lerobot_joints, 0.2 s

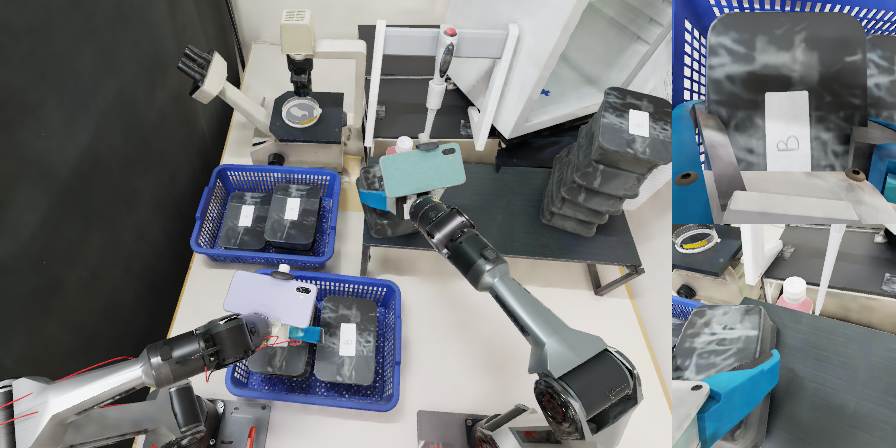R joints 30 87 -70 -27 26 170, 454 -80 206, 78 21 -59, 26 -97 1, 108. L joints -58 60 -41 21 57 69, 171 128 98, 42 -17 -89, -5 -98 17, 121. Camera -81 7 915, 53 3 -85, 6 -100 0
{"right_j1.pos": 29.5, "right_j2.pos": 86.8, "right_j3.pos": -70.3, "right_j4.pos": -26.6, "right_j5.pos": 26.3, "right_j6.pos": 169.8, "right_grip.pos": 85, "left_j1.pos": -58.2, "left_j2.pos": 59.6, "left_j3.pos": -40.8, "left_j4.pos": 20.8, "left_j5.pos": 56.9, "left_j6.pos": 68.9, "left_grip.pos": 96}

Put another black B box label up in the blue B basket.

{"right_j1.pos": 29.0, "right_j2.pos": 86.5, "right_j3.pos": -69.9, "right_j4.pos": -25.7, "right_j5.pos": 25.2, "right_j6.pos": 168.6, "right_grip.pos": 62, "left_j1.pos": -58.1, "left_j2.pos": 59.6, "left_j3.pos": -40.8, "left_j4.pos": 20.8, "left_j5.pos": 56.9, "left_j6.pos": 68.9, "left_grip.pos": 100}
